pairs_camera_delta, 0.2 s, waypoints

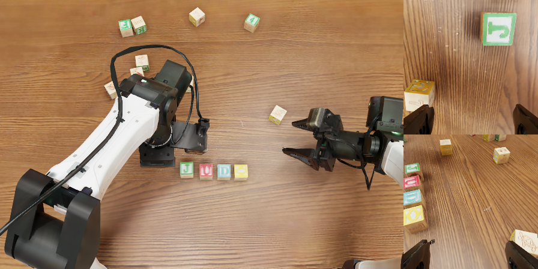R 194 8 838, -84 -13 53, 34 -88 32, 59. L -86 34 838, -2 36 93, 2 93 -36, 58. Camera 892, 1 -33 -94

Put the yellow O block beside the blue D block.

R: position x=+0 y=+0 z=+0 rotation rx=-0.1 ry=+0.0 rz=+0.1 grip=+1 | L: position x=-6 y=-15 z=-9 rotation rx=+1.6 ry=+1.2 rz=+0.1 grip=+1
